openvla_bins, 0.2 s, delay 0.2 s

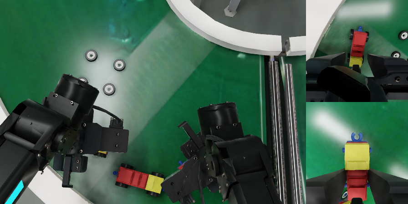R 100 120 694, -10 17 98, 58 81 -9, 31. L -145 78 677, 2 17 98, 7 -98 17, 45. Camera 750, 0 -24 -97

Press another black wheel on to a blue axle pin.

122 121 123 146 109 136 52 125 124 128 136 129 101 137
